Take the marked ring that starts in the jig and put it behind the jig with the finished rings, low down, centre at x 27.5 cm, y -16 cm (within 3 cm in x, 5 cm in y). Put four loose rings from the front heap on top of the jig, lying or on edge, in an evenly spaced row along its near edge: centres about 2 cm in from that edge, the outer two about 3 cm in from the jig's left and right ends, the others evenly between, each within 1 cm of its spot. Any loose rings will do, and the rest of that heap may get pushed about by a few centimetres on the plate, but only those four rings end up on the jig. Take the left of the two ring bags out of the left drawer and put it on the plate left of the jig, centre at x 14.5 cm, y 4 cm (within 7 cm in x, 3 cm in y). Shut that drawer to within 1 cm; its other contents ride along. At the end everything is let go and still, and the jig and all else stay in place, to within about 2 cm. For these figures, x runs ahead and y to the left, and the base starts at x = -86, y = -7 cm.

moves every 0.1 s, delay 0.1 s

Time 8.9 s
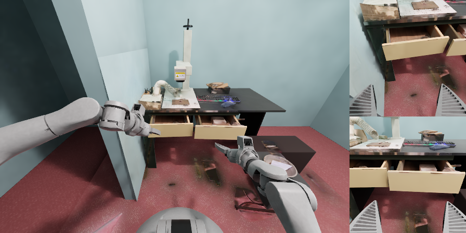C530 R572629392500541591600500501119e557608233 L461613395509572569599500487119e385540288 E500530

L498471508504497499500
L499480505503498500500
L500482504503498500500
L501482503502498500500
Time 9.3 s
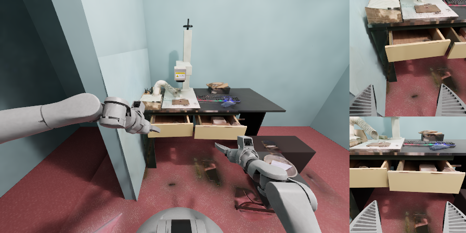C530 R572629392499541591600500501119e557608233 L461608395507571570600500490119e385528290 E500530

L502482504
L502478507504498500500
L502487502
L503477507504499499500
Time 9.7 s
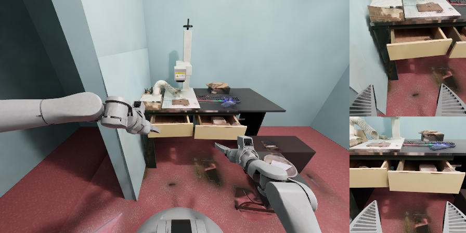C530 R572629392499541591600500501119e557608233 L461604395505570571600500492119e386521292 E500530

L502488501
L502492499
L502492500500499500500e506481505
L503493499e507479506
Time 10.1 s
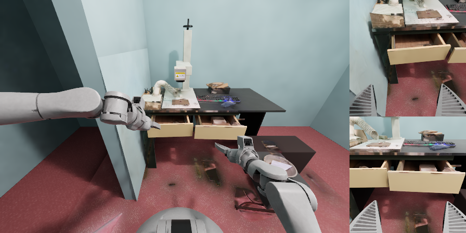C530 R572629392499541591600500501119e557608233 L461605393504571570600500494119e387515293 E500530

L504481506503499500500
L504487502
L503491500501499500500
L502492500
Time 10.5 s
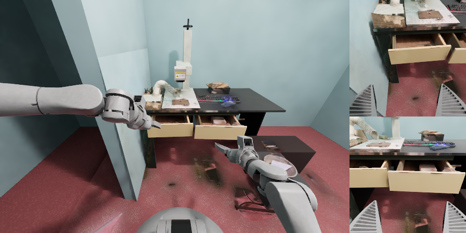C530 R572629392499541591600500501119e557608233 L462601393503570571600500495119e389510294 E500530

L502491502
L501497500
hold
hold
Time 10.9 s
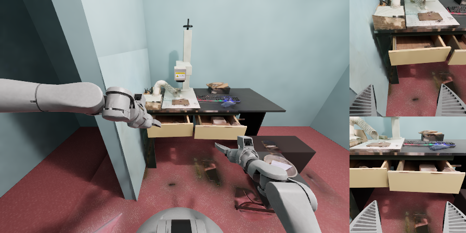C530 R572629392499541591600500501119e557608234 L463599394503569572600500495119e390508294 E500530

B504498500
B509495500
B513493500
B516491500
B518490500
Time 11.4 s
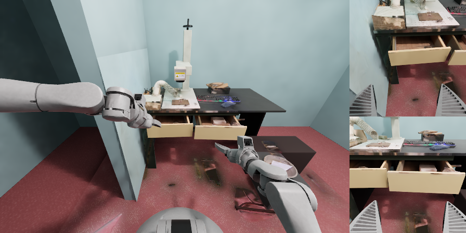C530 R576624390501541591600500500119e558603232 L466594393504569572600500494119e392503295 E500530

B519489500
B519489500
B519489500
B519489500
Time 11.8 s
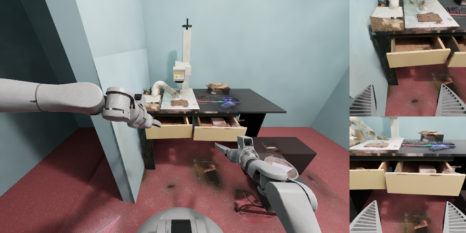C530 R574625390501541591600500499119e556604232 L465595393504569572600500494119e391504295 E500530

B519489500
B519489500
B519488500
B519488500
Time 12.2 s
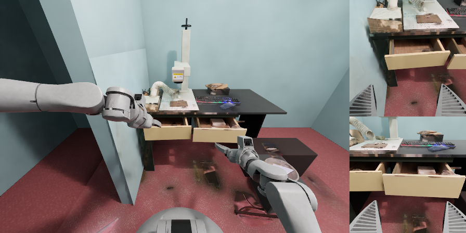C530 R575626389501541591600500499119e557605231 L465596393504569572600500494119e391505294 E500530

B519488501
B519489500
B519489500
B519489500
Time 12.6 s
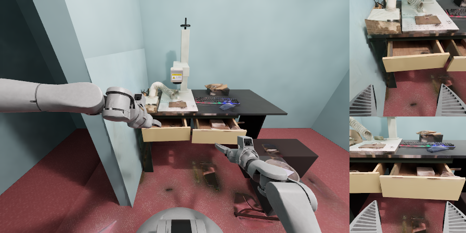C530 R574625389500541591600500500119e558604231 L465595392504569572600500495119e391504293 E500530

B519489501
B519489501
B519488500
B519488500
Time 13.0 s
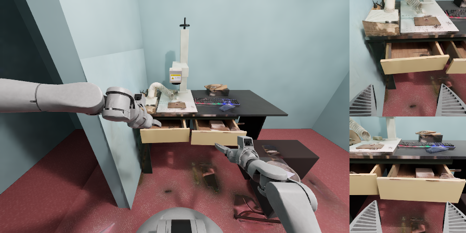C530 R574626391500541591600500500119e557605232 L465596394504569572600500495119e391505294 E500530

B519488500
B519489501
B519489501
B519489500
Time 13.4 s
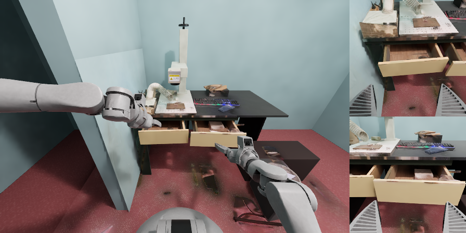C530 R579628393500541591600500501119e563607235 L470598396503569572600500495119e397507296 E500530

B519489500
B519489500
B519489501
B519488501
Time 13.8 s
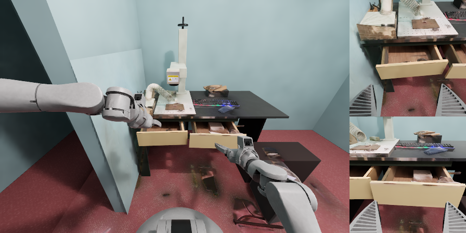C530 R576626389499541591600500501119e562605231 L467596391503569572600500496119e395505291 E500530

B519488500
B519488500
B519489501
B519489501
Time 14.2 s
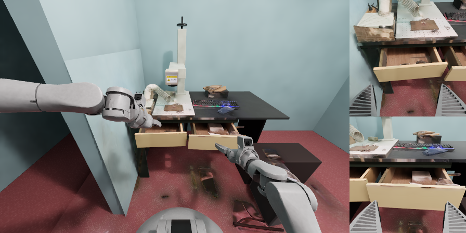C530 R577627392500541591600500500119e560606233 L467596395504569572600500494119e394506296 E500530

B519489500
B519489500
B519489501
B519489501
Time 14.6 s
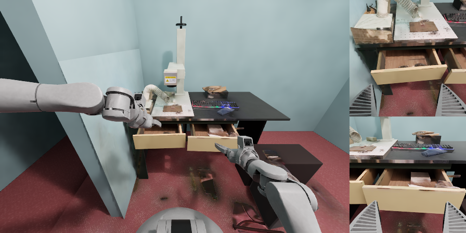C531 R577627388501541591600500499119e558606230 L467597392504569572600500494119e393506293 E500530

B518488500
B518488500
B519488500
B519489501
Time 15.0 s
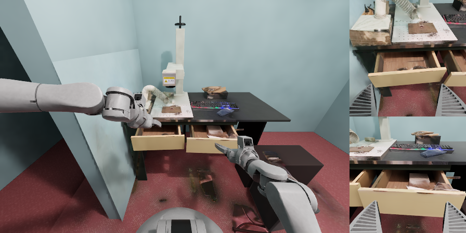C530 R576623393500541591600500500119e559602235 L466592397504569572600500494119e393502298 E500530

B519489501
B519489500
B519489500
B519489501
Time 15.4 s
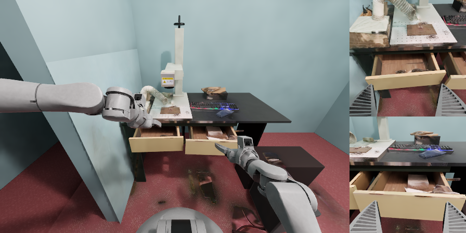C530 R578630391500541591600500500119e560608233 L468599394504569572600500494119e395508295 E500530

B519489500
B519488500
B519488501
B519488501
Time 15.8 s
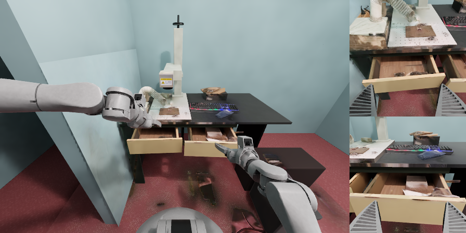C531 R574627385500541591600500500119e558606227 L465596388504569572600500495119e391506289 E500530

B519489500
B519489500
B519489501
B519489501
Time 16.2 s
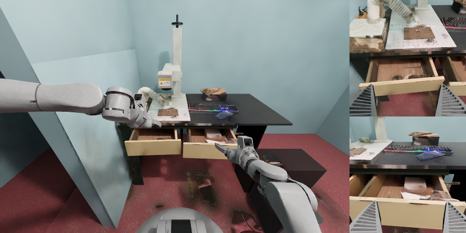C531 R573629394500541591600500500119e556608236 L463599397504569572600500495119e390508298 E500530

B519489500
B519489500
B519488501
B519488500
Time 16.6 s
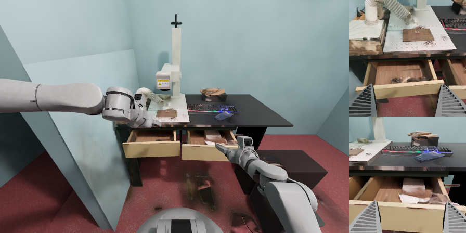C530 R572623386500541591600500500119e555602228 L462593389504569572600500495119e389502290 E500530

B519488500
B519489501
B519489501
B519489500
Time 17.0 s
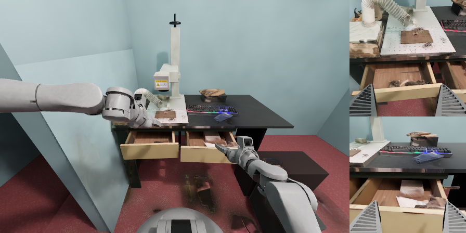C530 R577627388500541591600500500119e559606230 L467597391504569572600500494119e394506293 E500530

B519489500
B519489501
B519488501
B519488500
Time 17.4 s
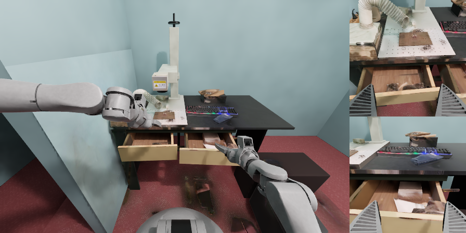C530 R574628389501541591600500499119e556607231 L465598393504569572600500494119e391507295 E500530

B519488500
B519489501
B519489501
B519489500
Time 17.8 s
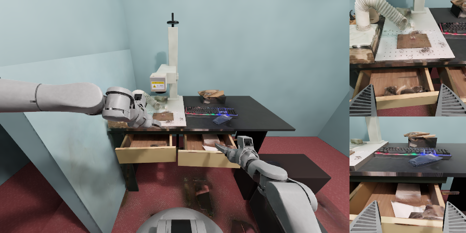C530 R570624387501541591600500499119e552603229 L461593392505569572600500493119e386503294 E500530

B519489500
B519489501
B519489501
B518488500
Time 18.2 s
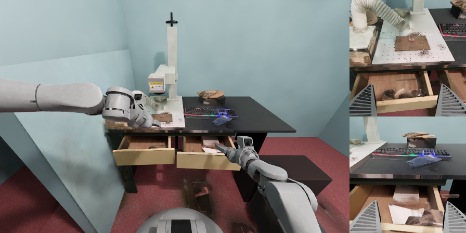C530 R575626390501541591600500499119e557605231 L465595394504569572600500494119e391505295 E500530

B518488500
B519488500
B519489501
B519489501
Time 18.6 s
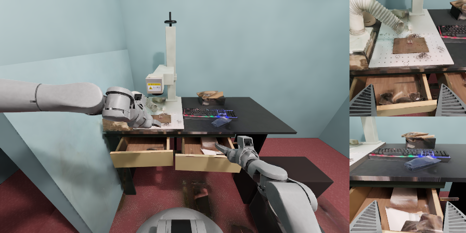C530 R575627390500541591600500500119e558606231 L465597393504569572600500495119e392506293 E500530

B519489500
B519489500
B519489501
B519489501
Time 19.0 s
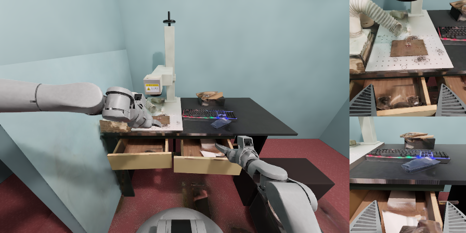C529 R578624391500541591600500500119e561603233 L469594394504569572600500495119e395503295 E500530

B519488500
B519488500
B519488500
B519489501
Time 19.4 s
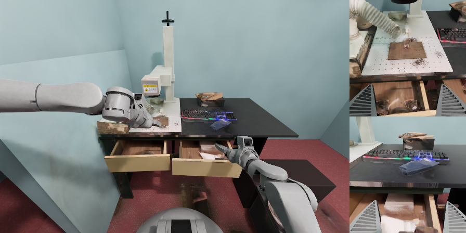C530 R575628390500541591600500500119e558607232 L466598393504569572600500494119e392507294 E500530

B519489501
B519489500
B514491500
B510493500
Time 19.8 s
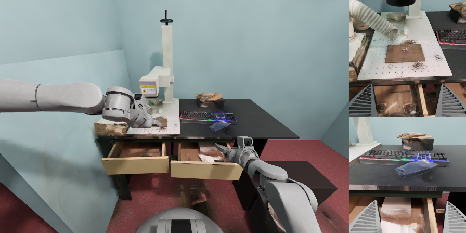C530 R574625391500541591600500500119e556604233 L464595395504569572600500494119e390504295 E500530

B506495500
hold
hold
hold
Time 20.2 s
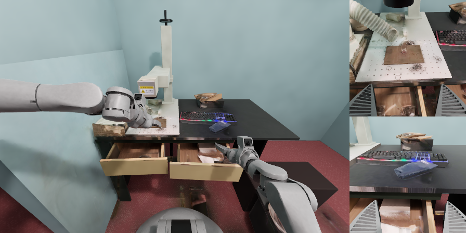C530 R574627389501541591600500499119e556606231 L464597393504569572600500494119e390506294 E500530

hold
L500502506501500500460
L500505511502500500460
L499507514502500500460
L499507514502500499464e507496508
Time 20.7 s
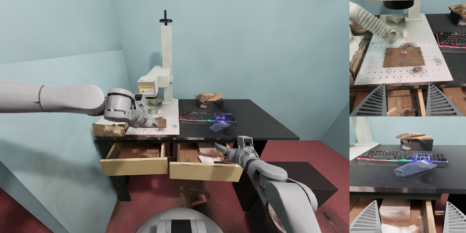C530 R574627389501541591600500499119e556606231 L464598396504568573600500494066e391507296 E500530

L499507514502499499473e508495509
L501497517504500500494
L501502515
L499507514502500500500
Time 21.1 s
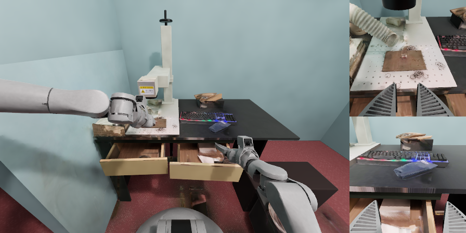C530 R574627389501541591600500499119e556606231 L464600401504566575600500494038e394506299 E500530

L499506514
L500507513502500500500e508498509
L500506514e509497510
L501501517503500500500
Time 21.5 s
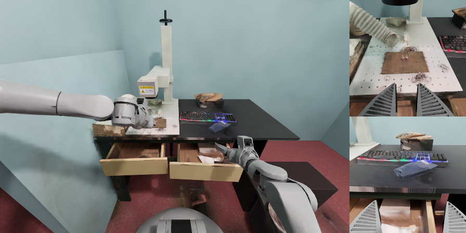C530 R574627389501541591600500499119e556606231 L464603406504564577600500495038e396507302 E500530

L500503516503500500500
L499507513502500500500
L499507513502500500500
L500507514502500500500
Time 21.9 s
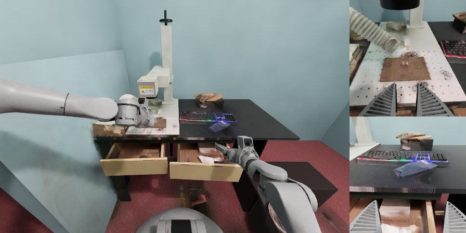C530 R574627389501541591600500499119e556606231 L463604413504561579600500495038e399508305 E500530

L500507514502500500500
L500507514503500500500e510500509
L500506514e510500509
L501501516503501500500
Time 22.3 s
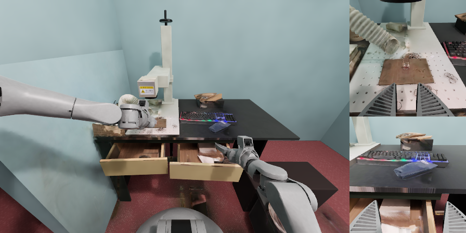C530 R574627389501541591600500499119e556606231 L463608418504559581600500495038e402509308 E500530

L501503515503500499500
L500506513502500500500
L501507513502500500500
L501507514
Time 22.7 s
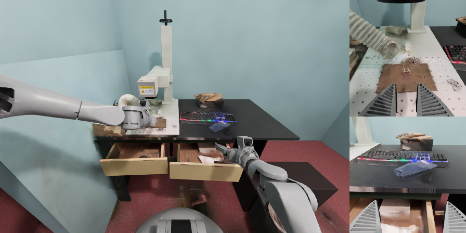C530 R574627389501541591600500499119e556606231 L463609424504556583600500495038e405511311 E500530

L501508513502500500500
L500507513503500500500
L501508512
L501507511501500500500e511504508
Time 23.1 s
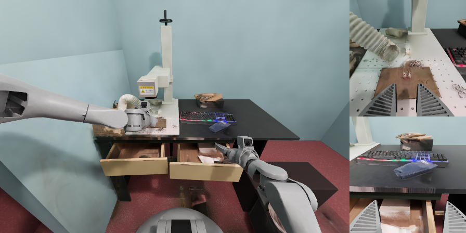C530 R574627389501541591600500499119e556606231 L463612429504554584600500496038e408514314 E500530

L501506511502499500500
L501504510
L501505508
L501504507
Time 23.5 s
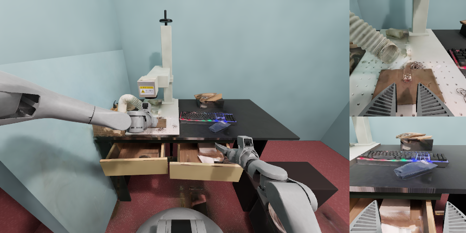C530 R574627389501541591600500499119e556606231 L463614433503552585600500497038e411516316 E500530

L500505506501500499500
L501505505
L501504505
L501503505
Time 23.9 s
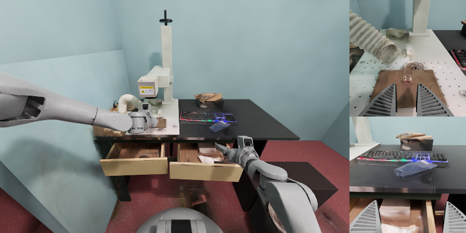C530 R574627389501541591600500499119e556606231 L463616435503552586600499497038e412517317 E500530

L501503505501499500500
L501503504
L501504504
L500503504
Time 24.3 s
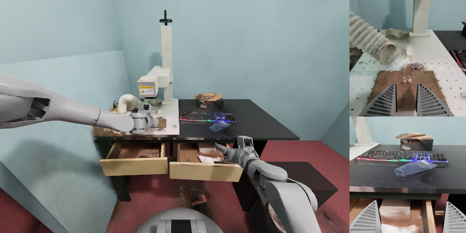C530 R574627389501541591600500499119e556606231 L463617436502551586600500498038e414519318 E500530

L501503504
L500503504
L500504504
L501504504501499500500
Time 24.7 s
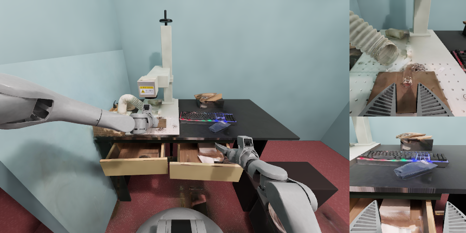C530 R574627389501541591600500499119e556606231 L463618438502551586600500498038e415520319 E500530

L501504504
L501504504
L500502503
hold
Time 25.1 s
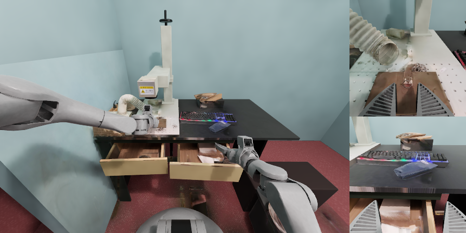C530 R574627389501541591600500499119e556606231 L463619439501550586600500499038e416521319 E500530

Le503497501
Le503497502
L501497502
hold
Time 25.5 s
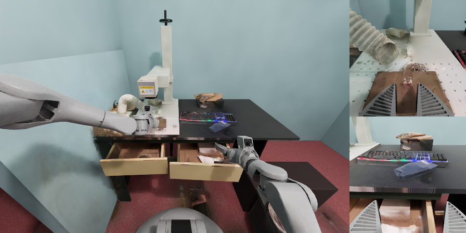C530 R574627389501541591600500499119e556606231 L463619439502550587600500498038e417521320 E500530

hold
hold
L499503504
L500505508
L500507508
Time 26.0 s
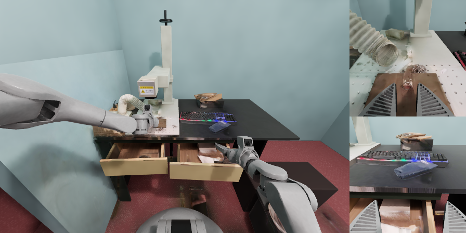C530 R574627389501541591600500499119e556606231 L463619441501550587600499499038e418521320 E500530

L501506505
L501506504
L501506505
L501506504
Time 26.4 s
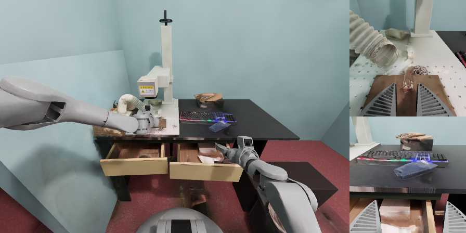C530 R574627389501541591600500499119e556606231 L463621444501550587600499499038e420522321 E500530

L501506504
L501505504
L501505503
L501504501
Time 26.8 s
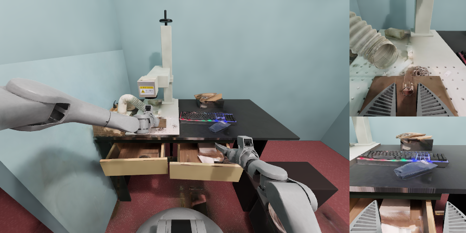C530 R574627389501541591600500499119e556606231 L463622446501550587600500499038e421524322 E500530

L501503500499500500469
L501502499499500500469
L501502499500500500486
L501502499500500500491
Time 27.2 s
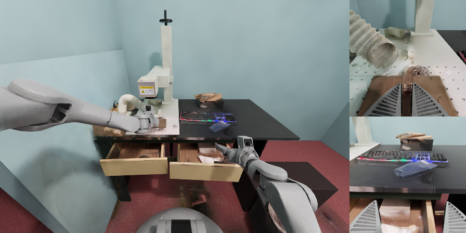C530 R574627389501541591600500499119e556606231 L463623446501550587600499499018e422524322 E500530

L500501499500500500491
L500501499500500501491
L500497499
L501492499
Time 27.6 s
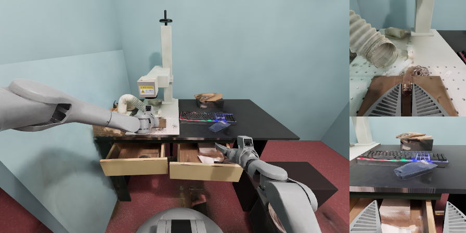C530 R574627389501541591600500499119e556606231 L463622446501550587600500499018e422523322 E500530

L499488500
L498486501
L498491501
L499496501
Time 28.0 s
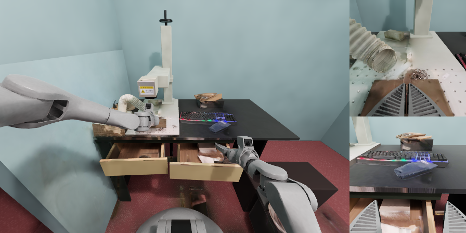C530 R574627389501541591600500499119e556606231 L463618446501550587600500498005e421521322 E500530

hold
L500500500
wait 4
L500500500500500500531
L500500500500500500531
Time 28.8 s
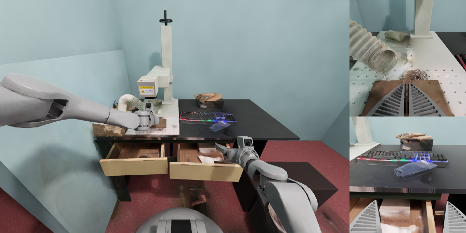C530 R574627389501541591600500499119e556606231 L463619446501550587600500499019e421521322 E500530

L500500500500500500517
hold
hold
hold
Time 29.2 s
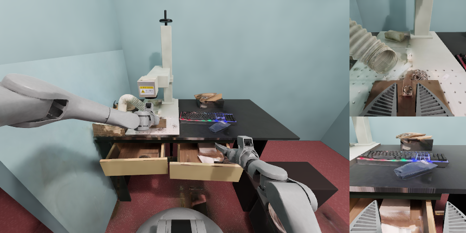C530 R574627389501541591600500499119e556606231 L463618446501550587600500499035e421521322 E500530

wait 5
L500502504
L501504507
L501505506
L501506505
L501506505
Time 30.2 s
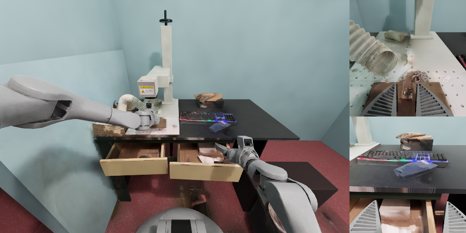C530 R574627389501541591600500499119e556606231 L463620449501550587600500499035e423522322 E500530

L502507504
L501505502
L501505501
L501505502
